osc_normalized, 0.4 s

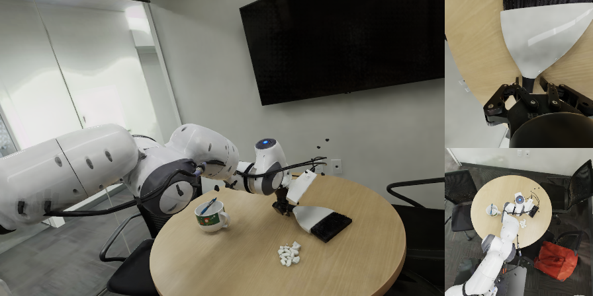R 840 -164 26, 40 2 -92, -86 36 -36, 59. Camera -14 -514 560, 79 56 -25, 52 -83 -23

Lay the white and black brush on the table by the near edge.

[0.005, -0.005, -0.015, 0.000, 0.000, 0.000, -0.37]
